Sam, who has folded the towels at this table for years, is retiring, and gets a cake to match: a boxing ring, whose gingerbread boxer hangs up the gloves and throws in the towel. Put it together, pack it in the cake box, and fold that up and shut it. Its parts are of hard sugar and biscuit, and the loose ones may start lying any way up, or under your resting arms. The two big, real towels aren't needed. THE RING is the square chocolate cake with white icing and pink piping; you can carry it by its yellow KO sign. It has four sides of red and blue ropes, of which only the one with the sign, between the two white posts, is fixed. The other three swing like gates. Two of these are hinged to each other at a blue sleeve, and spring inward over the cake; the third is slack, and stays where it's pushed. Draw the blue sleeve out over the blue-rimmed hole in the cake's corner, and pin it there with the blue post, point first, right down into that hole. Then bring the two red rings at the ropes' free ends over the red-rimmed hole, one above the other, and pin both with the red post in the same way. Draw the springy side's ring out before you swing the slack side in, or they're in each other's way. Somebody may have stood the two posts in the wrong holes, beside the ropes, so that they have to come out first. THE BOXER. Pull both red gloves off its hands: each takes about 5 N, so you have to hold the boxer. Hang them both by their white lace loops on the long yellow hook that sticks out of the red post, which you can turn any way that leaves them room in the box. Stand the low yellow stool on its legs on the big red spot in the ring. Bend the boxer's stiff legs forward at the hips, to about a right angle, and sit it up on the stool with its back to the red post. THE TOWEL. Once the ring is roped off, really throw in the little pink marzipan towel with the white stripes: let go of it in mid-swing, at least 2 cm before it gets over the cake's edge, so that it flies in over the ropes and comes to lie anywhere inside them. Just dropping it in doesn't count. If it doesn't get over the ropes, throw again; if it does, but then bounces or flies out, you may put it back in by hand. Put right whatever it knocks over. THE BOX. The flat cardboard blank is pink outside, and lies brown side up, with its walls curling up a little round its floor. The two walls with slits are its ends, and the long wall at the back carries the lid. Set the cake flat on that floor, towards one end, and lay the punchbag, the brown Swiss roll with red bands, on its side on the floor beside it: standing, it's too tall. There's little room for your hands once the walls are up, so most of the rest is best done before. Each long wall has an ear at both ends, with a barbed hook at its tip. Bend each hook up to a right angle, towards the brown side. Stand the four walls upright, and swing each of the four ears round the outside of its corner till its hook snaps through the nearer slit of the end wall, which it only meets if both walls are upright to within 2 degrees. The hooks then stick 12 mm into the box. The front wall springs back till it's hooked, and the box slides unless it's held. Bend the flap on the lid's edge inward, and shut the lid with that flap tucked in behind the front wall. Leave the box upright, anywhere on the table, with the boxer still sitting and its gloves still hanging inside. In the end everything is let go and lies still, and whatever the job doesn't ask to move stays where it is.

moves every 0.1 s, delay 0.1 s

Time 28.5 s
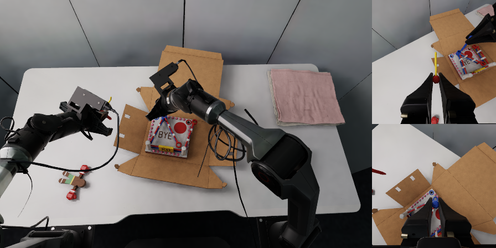C565 R487683350467587536575501566014 L445674337534574558586500449013

R497494503
R497494503
R497494502
R497495501
R498497501
hold
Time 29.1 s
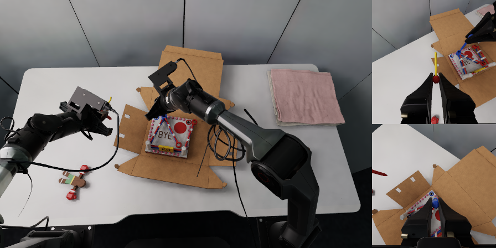C565 R487682350466587537574500567014 L445674337534574558586500449013

hold
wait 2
R501504499
R502506499
R502507499
R504510498
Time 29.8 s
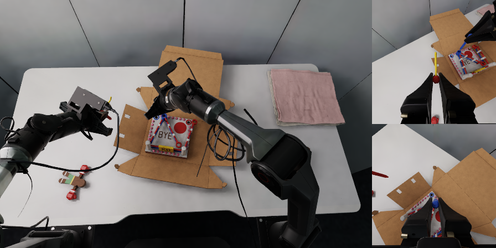C565 R486681351465586538574500567014 L445674337534574558586500449013

R505512497
R505512497
R504509498
R504506499
R503506498
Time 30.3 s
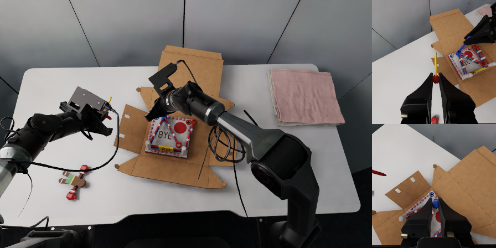C565 R486683350465586538574500567014 L445674337534574558586500449013

R503506498
R503506498
R503505498
R502503499
hold
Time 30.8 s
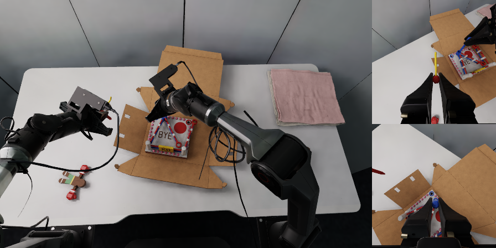C565 R487685350466586537574500567014 L445674337534574558586500449013

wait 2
R500502501
R500505501
R500508501
R501509501
R501510501
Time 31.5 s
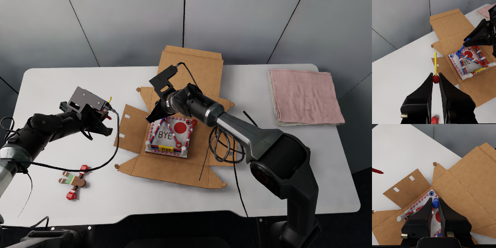C565 R487686350466586537574500567014 L445674337534574558586500449013

R501509501
R500508501
R499508500
R499510500
R499509500
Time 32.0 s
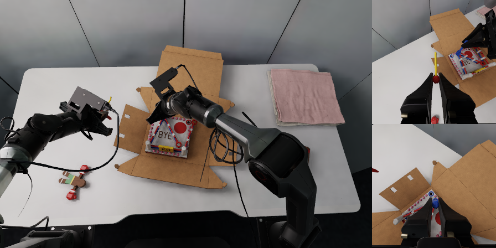C565 R487689350466586538574500567014 L445674337534574558586500449013

R497506500
R494504501
R493502502
R490499503
R489497504
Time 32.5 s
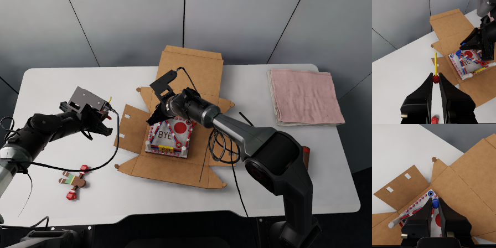C565 R486693351467587537575500566014 L445674337534574558586500449013

R489496503
R489496502
R489497502
R489497502
R489497502
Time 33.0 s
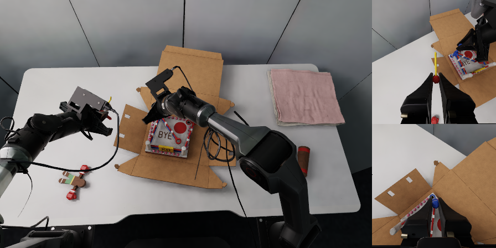C565 R483693352466586537575500566014 L445674337534574558586500449013

R489497501
R490497501
R493496500
R495496500
R496496500
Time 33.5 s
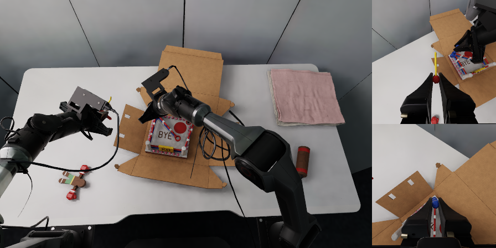C565 R480693353467587537575500566014 L445674337534574558586500449013

R496496500
R497496499
R497496499
R497496500
R498497500
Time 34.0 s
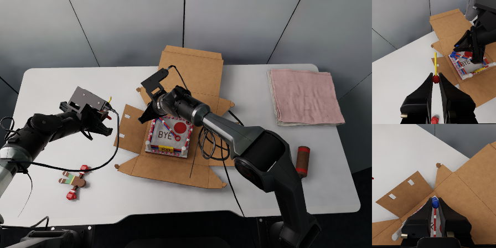C565 R480693353467587537575500567014 L445674337534574558586500449013

R499498500
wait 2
R500501499
R501503498
R501505498
R501507498
R501508498
R501510499
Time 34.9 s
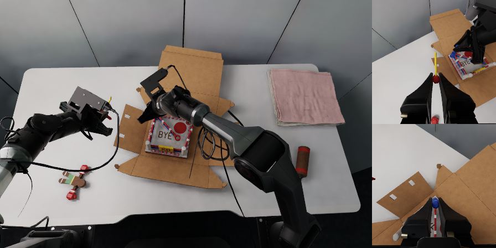C565 R480693352466586538574500567014 L445674337534574558586500449013

R501512499
R500514499
R501512499
R501512499
R501512499
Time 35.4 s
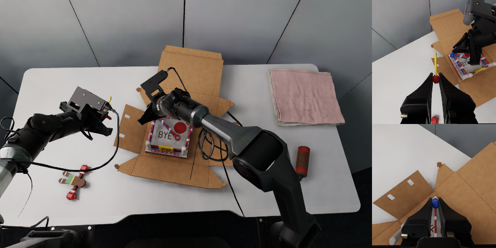C565 R479696353466586538574500567014 L445674337534574558586500449013

R501513499
R501511499
R501508499
R501507499
R500507499
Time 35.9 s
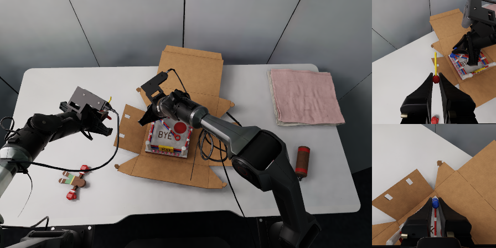C565 R480697353467586538574500567014 L445674337534574558586500449014

R501506499
R501505499
R501504499
R501503499
hold
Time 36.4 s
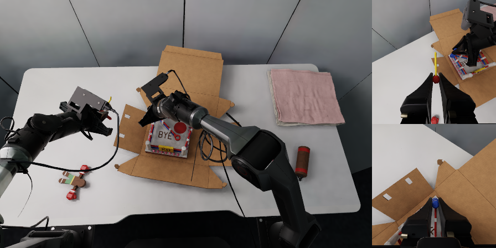C565 R480698352466586538574500567014 L445674337534574558586500449014

hold
hold
hold
R500501500499500500514
R500500500499500500514
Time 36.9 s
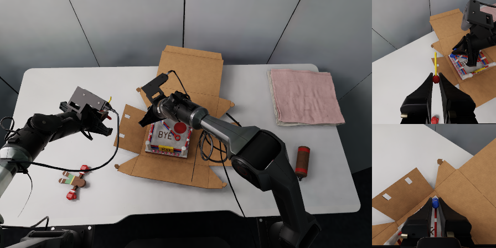C565 R480699352466586538574500567016 L445674337534574558586500449014

R500500500499500500511
hold
hold
hold
R499498501
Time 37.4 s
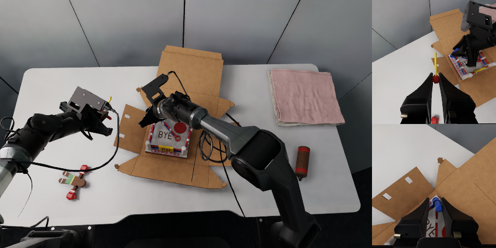C565 R480699352466587537575501567027 L445674337534574558586500449014

R499498501
R504484496
R508471491
R519465492503504504500
R528466496505508509500
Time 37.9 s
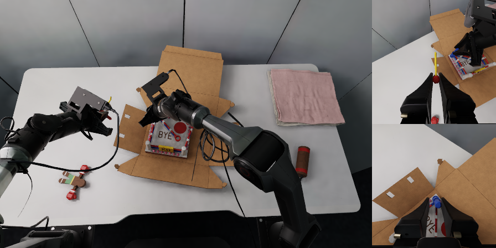C565 R482693350466586537574501567027 L445674337534574558586500449014

R544481499508516517500 L524500503499512502490
R557492503510521523500 L547500506498523503490
R558499495509520525493 L566501505497532504490
R552500487507517525493 L573505500495537505490
R543499476505513523489 L573508493495538507490
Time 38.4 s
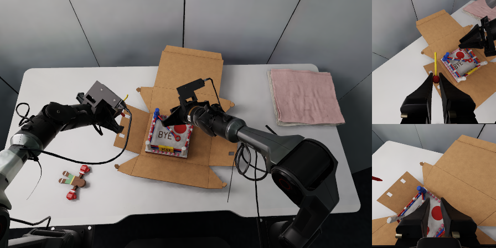C565 R503691347457573553587517547021 L461673340546576546570502428013

R538499469503510522492 L571511488495538508490
R535501463501509521492 L569513482496537508490
R534503459500508520495 L567516478496537508490
R531505456498507519490 L565518473496537509490
R530507454496507518493 L563520469496537510490
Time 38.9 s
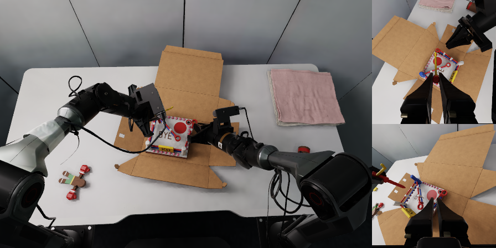C565 R519694332447561560585541533000 L491678335555582516525502403013

R518503469497504513500 L540514477497525508490
R508498484499502508500 L519509486498514505490
R501494495501500504500 L504504495499505502490
R500495498502499502500 L500503499
R500497497 L500503499
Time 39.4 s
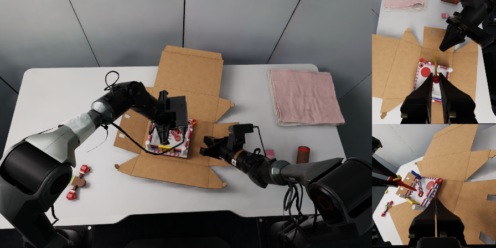C565 R524695325444557560582550528000 L501681329552586503505501400013

R501497497 L500503499
R501498497 L500502499
hold
hold
hold
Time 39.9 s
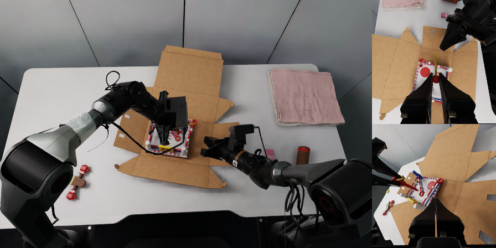C565 R524694325443556560581551530000 L501681329551586502504500400013

hold
L500503499
L500506498
L499507498
L499509497
L499510496
L500510497
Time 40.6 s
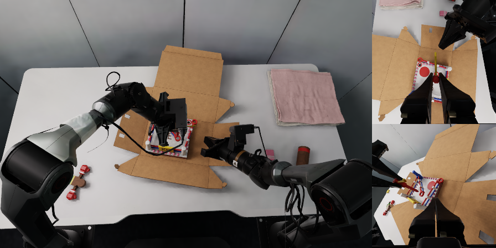C565 R524694325443556560581551530000 L501683328551586501502500400013

L501507498
L501505498
L501503498
L501503498
L501503498
L501503498
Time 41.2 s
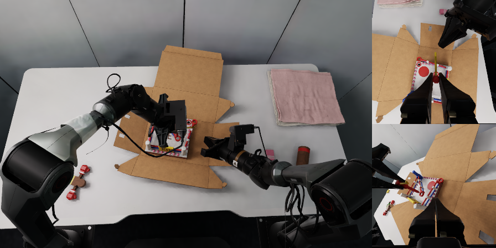C565 R524694325443556560581551530000 L500684328551586501502500400014

L501502498
hold
hold
hold
hold
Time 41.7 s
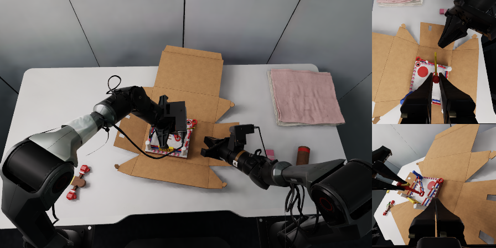C565 R524694325443556560581551530000 L501685328551586501503500400014

L501501501
L501504501
L501506501
L501509500
L500511500
L500512500
L500509500
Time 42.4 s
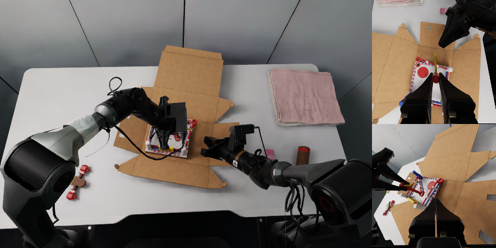C565 R524694325443556560581551530000 L501687328551586502503500400013

L500506500
L500504500
L500503500
L500503500
L500502500
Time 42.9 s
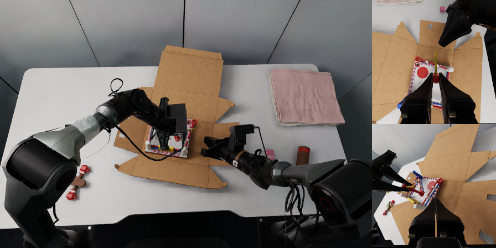C565 R524694325443556560581551530000 L501689328551586502503500400013

hold
hold
hold
L506499506
L511498512501500500490
L515496517
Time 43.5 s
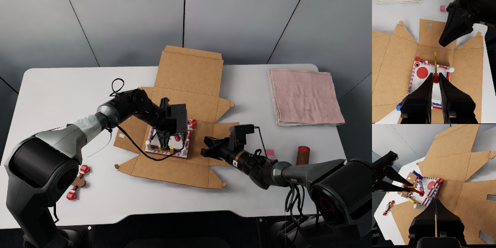C565 R524694325443556560581551530000 L503689329551586502503500400013

L516495520
L514495521
L512496522
R494507506 L509496522
R489514512 L508496523
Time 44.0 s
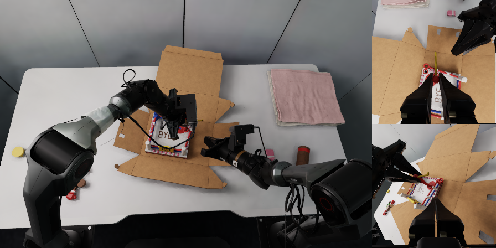C565 R524694325443556560581551530000 L509689338552586503503501400013

R485519518 L505496524
R482518521 L503496525
R482516521 L501496525
R483513519 L500496525
R487509514 L498496518
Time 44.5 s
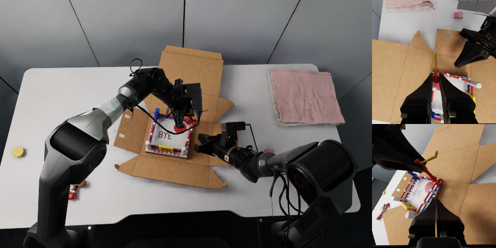C565 R518702331443557560581551529000 L512689347551586502502501400013

R487505512 L497496511
R487504511 L497496505
R489503509 L496496504
R490503507 L496496504
R491504505 L496496504
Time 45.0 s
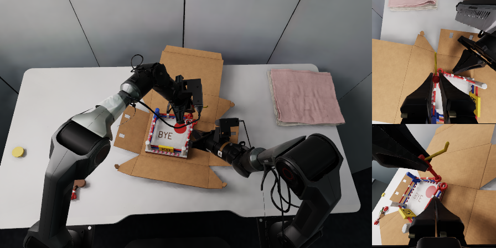C565 R514703334442555560580552530000 L512689349551586502502500400013

R490504505 L497497504
R492504504 L498498503
R492504504 L498498502
R491504504
R492504503
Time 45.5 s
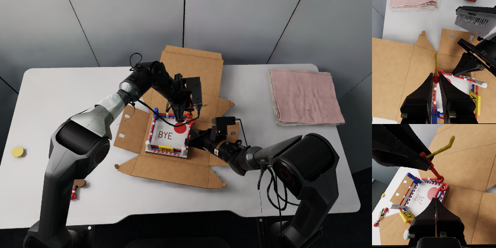C565 R512703336442555560580552530000 L511688350551586502503501400013

R494504502
R496504502
R497504502
R497504501
R497504501
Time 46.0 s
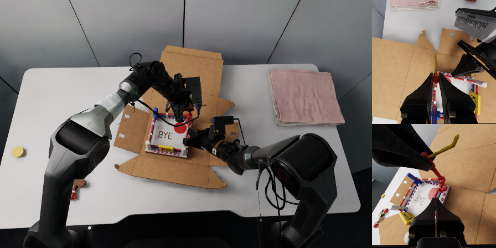C565 R511703336443555560580551530000 L511688350551586502503501400013

R498503501
R499502501
hold
hold
hold
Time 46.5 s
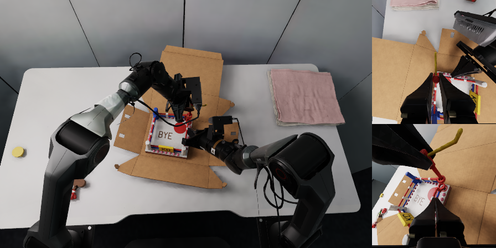C565 R510704336443556560581551530000 L511688350551586502503501400013

hold
R506494493 L500500498
R511489488 L500500496
R513487485 L499500496
R513488485 L499500494
R512490487 L500500495
R511492488 L500500495501501499490
R511493490 L501499496
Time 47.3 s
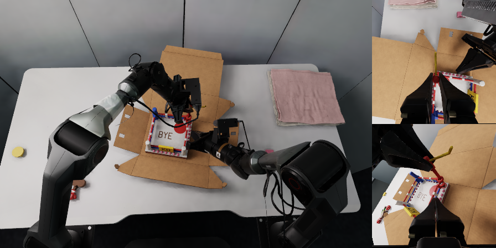C565 R514699331443556560581551530000 L510689349550586501503499400013

R510494491 L501499497
R509494491 L502499498
R508496492 L502499498
R507497494 L502498496
R506499496 L501498494
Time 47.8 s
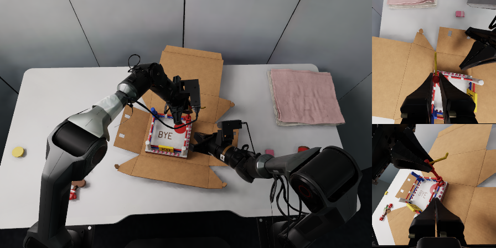C565 R516697329443556560581550530000 L510689348551586501503500400013

R505499497 L501498495
R504499497 L501499497
R504499496 L502500499
R504499496 L502500499
R503500497
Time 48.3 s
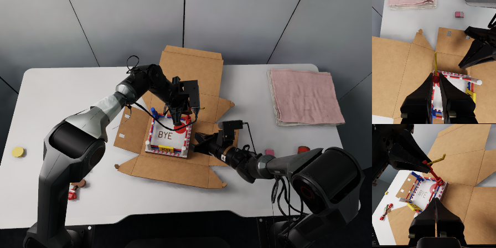C565 R517697329443556560581551530000 L510688347551586502503500400013

R502500499 L502500499
L502500499
hold
hold
hold
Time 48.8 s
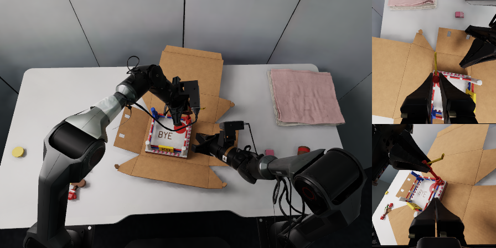C565 R517697329443556560581551530000 L510688347551586502503501400013

hold
L501500499
L502500498
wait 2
L500502500
L499504500
L500506500
